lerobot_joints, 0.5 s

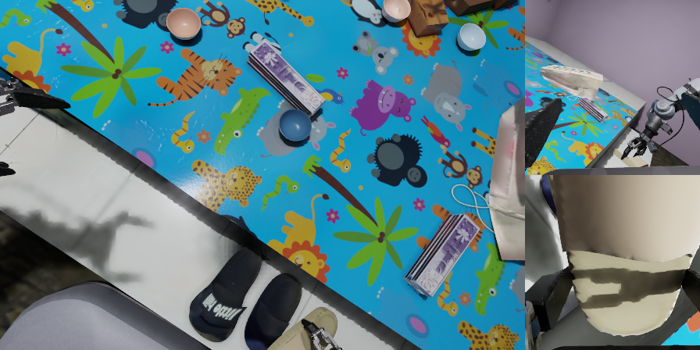R joints -14 27 -78 81 -41 20 -8, 307 -302 216, 13 38 -91, 48 78 40, 88. L joints 77 -24 -4 -92 -85 -17 64, 361 199 581, 43 -90 10, -80 -33 50, 100. Camera 367 -6 931, 25 -2 -97, 54 -83 16
{"right_j1.pos": -14.0, "right_j2.pos": 26.6, "right_j3.pos": -77.9, "right_j4.pos": 81.4, "right_j5.pos": -40.8, "right_j6.pos": 19.9, "right_j7.pos": -8.2, "right_grip.pos": 88, "left_j1.pos": 77.2, "left_j2.pos": -23.5, "left_j3.pos": -4.5, "left_j4.pos": -91.7, "left_j5.pos": -85.1, "left_j6.pos": -16.7, "left_j7.pos": 64.1, "left_grip.pos": 100}

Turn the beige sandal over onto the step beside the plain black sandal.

{"right_j1.pos": -18.2, "right_j2.pos": 30.5, "right_j3.pos": -77.5, "right_j4.pos": 76.0, "right_j5.pos": -54.2, "right_j6.pos": 15.8, "right_j7.pos": -8.9, "right_grip.pos": 47, "left_j1.pos": 77.2, "left_j2.pos": -23.5, "left_j3.pos": -4.5, "left_j4.pos": -91.7, "left_j5.pos": -85.1, "left_j6.pos": -16.7, "left_j7.pos": 64.1, "left_grip.pos": 100}
